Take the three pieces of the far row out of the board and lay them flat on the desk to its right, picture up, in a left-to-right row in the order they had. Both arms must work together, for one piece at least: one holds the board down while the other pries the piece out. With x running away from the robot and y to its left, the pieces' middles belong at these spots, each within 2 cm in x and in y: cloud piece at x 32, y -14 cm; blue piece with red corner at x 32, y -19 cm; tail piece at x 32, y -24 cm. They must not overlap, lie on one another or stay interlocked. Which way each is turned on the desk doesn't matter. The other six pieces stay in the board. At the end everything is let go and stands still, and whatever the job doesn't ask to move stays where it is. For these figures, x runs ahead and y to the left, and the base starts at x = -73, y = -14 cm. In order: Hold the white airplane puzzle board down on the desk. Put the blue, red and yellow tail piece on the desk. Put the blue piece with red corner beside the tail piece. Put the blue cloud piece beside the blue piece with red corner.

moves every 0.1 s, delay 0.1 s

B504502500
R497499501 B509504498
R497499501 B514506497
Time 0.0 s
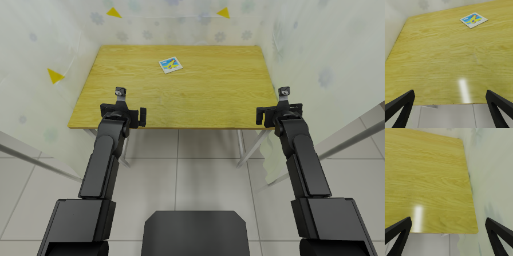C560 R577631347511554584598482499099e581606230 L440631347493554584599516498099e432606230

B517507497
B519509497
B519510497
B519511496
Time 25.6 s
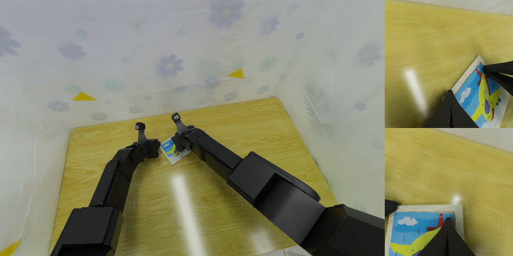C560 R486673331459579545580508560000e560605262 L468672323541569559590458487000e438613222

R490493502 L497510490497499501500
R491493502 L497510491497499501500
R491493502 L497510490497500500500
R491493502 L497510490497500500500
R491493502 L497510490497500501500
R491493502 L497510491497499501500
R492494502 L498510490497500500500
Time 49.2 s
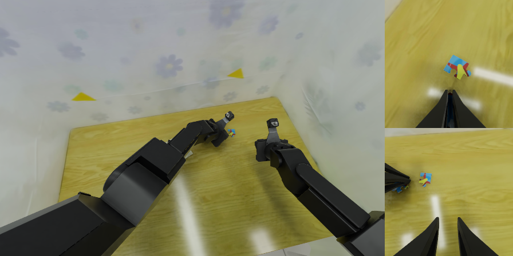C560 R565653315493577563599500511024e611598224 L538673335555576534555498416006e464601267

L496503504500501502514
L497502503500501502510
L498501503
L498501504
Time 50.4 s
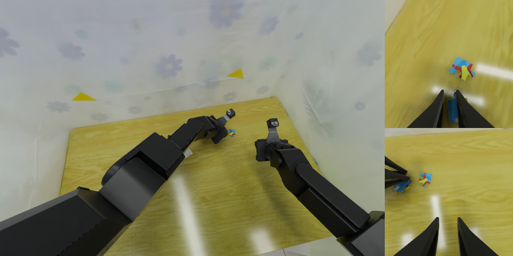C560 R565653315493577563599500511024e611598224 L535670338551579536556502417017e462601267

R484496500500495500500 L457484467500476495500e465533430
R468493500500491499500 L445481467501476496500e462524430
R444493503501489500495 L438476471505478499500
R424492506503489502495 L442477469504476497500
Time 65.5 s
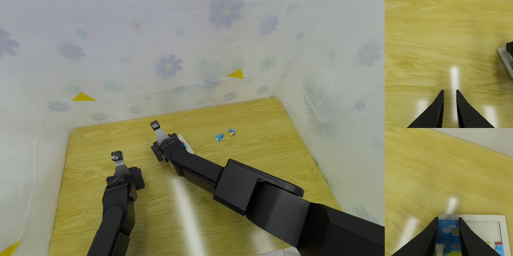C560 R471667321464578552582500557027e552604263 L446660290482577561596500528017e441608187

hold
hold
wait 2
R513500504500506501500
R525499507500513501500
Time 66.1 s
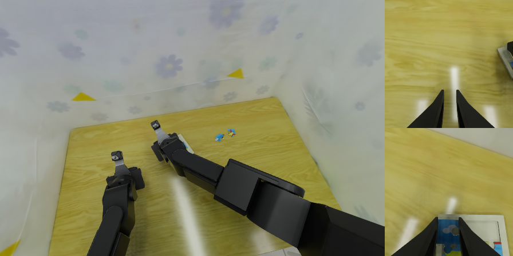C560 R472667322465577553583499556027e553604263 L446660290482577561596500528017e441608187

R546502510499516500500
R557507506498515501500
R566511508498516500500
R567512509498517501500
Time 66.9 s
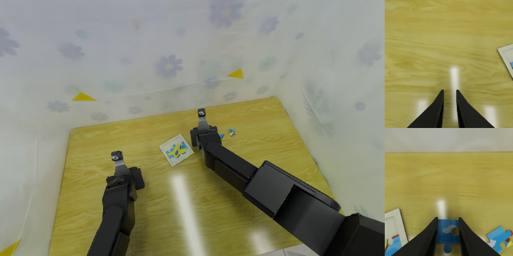C560 R512666336490575565599499516027e570606257 L446660290482577561596500528017e441608187

R513523492497505500500
R507525487495503499500
R501521486495501499500
R499518488496501500500
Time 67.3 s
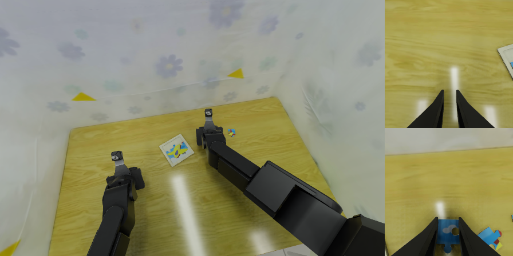C560 R517669337494575566599499510027e570607257 L446660290482577561596500528017e441608187

R497515489497501501514
R496513489496501501509
R494512488496500501500
R494511489497500501500
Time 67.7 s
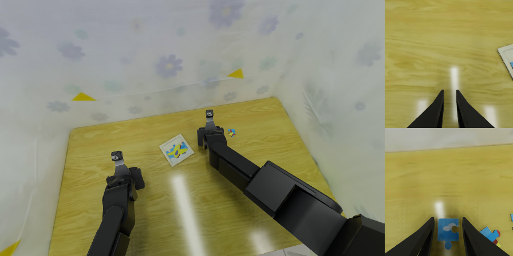C560 R518671337495575566600498510037e570607256 L446660290482577561596500528017e441608187

R494511489497500501500
R496510490497500500500
R498503495
R500497499
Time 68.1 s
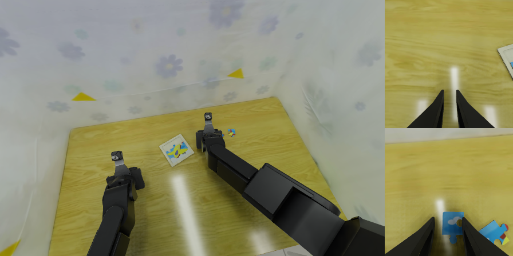C560 R517673335494576564600499510036e569607255 L446660290482577561596500528017e441608187

R499491500
R499487500
R499469492
R500453482
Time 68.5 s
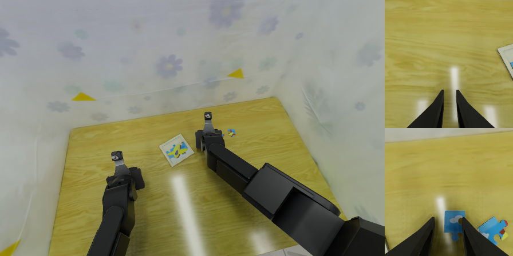C560 R517671333496579562600499508036e570607255 L446660290482577561596500528017e441608187

R501448472504497502500e527504476
R500450467504497502500e524504475
R498469477503499502500
R497483494504498501500
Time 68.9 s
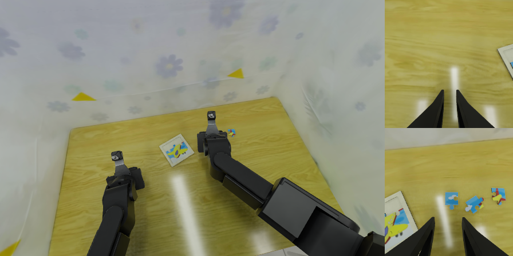C560 R518655322495578562600500508036e577609248 L446660290482577561596500528017e441608187

R501493502
R502495502
R502496502
R502495502
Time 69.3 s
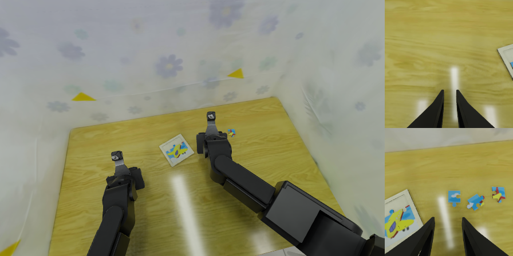C560 R517654321494578563600500509036e578609247 L446660290482577561596500528017e441608187

R502496502
R502497502
R502499501
hold
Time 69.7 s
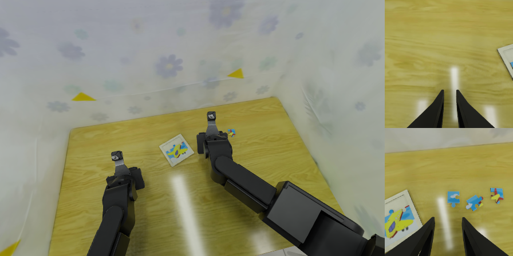C560 R517653321494577563600500509036e578609247 L446660290482577561596500528017e441608187

hold
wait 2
R513501507500500500464
R525502514500501500464
R544506523500503500480
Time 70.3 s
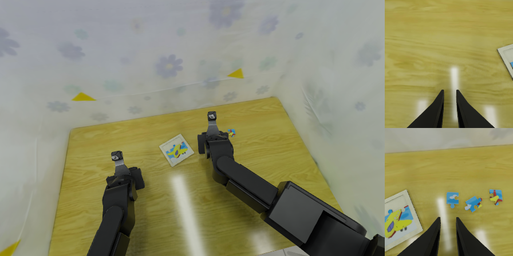C560 R521654322494577563599499511000e582608247 L446660290482577561596500528017e441608187

R554507531500503500500
R560513532499504499500
R563519530499505498500
R559527526498505498500
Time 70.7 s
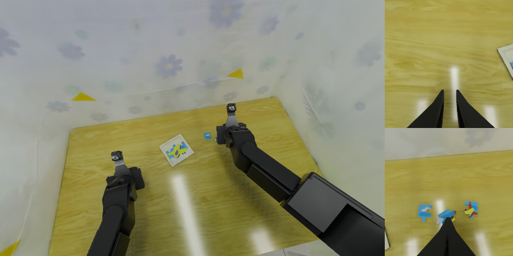C560 R537655333493576565599501510000e591604248 L446660290482577561596500528017e441608187

R557532525498504498500
R543532518498505498500
R531531510497506498500e494502503
R510527501497503500500
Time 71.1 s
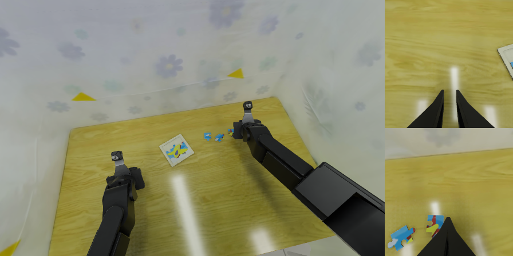C560 R554664341496575566600499508000e596601251 L446660290482577561596500528017e441608187

R500523497497503501500
R489519495498501502500
R489517495
R492516494497501501500
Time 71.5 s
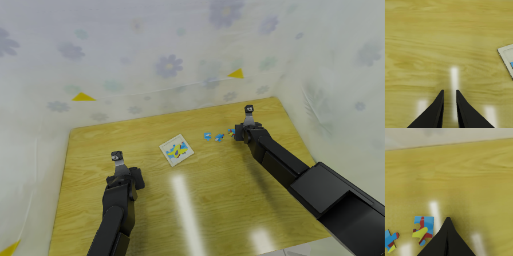C560 R555670342497575566600499506000e594602251 L446660290482577561596500528017e441608187

R494514495497501501500
R494512496
R493511496
R493509496
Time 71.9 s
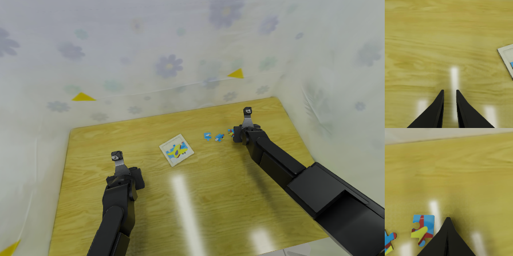C560 R555672341498576565600498505000e592603251 L446660290482577561596500528017e441608187

R494508497
R495507497
R495507497
R494507497
R495507497
R495505498
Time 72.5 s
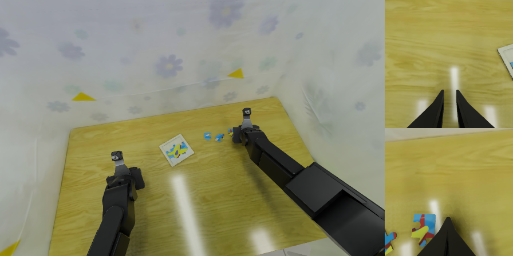C560 R554673341497576564600499505000e591603251 L446660290482577561596500528017e441608187

R499503499
R499503499
R495502498
R492503497
R488502497
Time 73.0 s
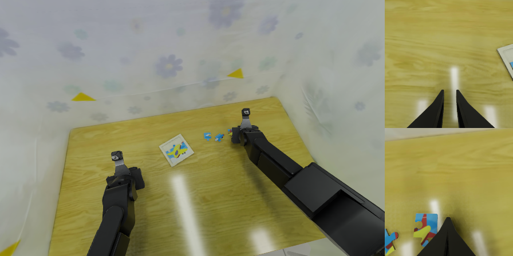C560 R554674340498576564600499505000e591603251 L446660290482577561596500528017e441608187

R487502498
R486501498
R490502498
R493502498
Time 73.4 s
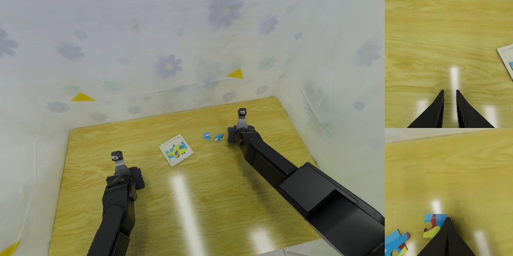C560 R549674340496576564600501505000e588604252 L446660290482577561596500528017e441608187

R495502498
R497500498
R499499498
R500495499
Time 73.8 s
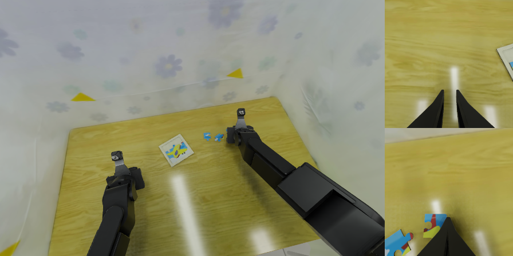C560 R549674340497577564600500504000e587604252 L446660290482577561596500528017e441608187

R503491500
R503492501
R502493502
R504496500
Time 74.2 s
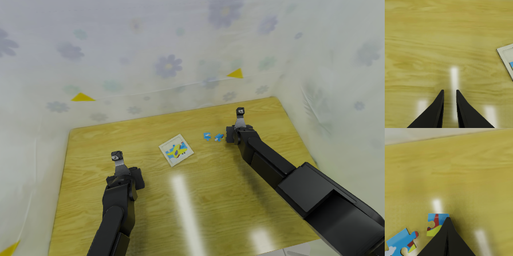C560 R547672340496577563600501504000e588604252 L446660290482577561596500528017e441608187

R505496500
R504496500
R504498500
R502500499
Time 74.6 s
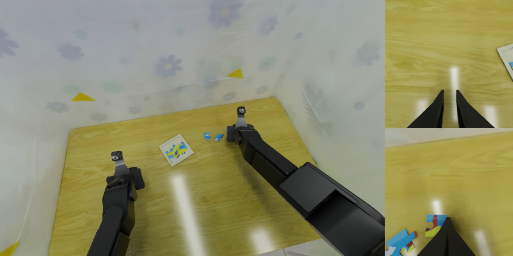C560 R548671341497577564600500505000e588604252 L446660290482577561596500528017e441608187

hold
hold
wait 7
R505485495
R510469489
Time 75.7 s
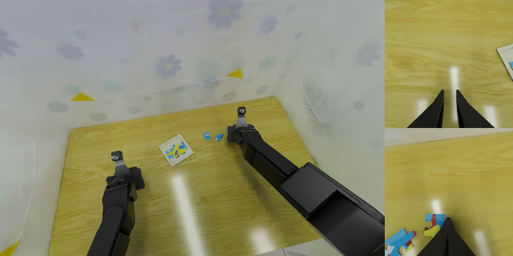C560 R549671340497577563600500505000e590604250 L446660290482577561596500528017e441608187

R516459481502499501535
R519458474503499501535
R513471479503499501526
R505483491502500502506
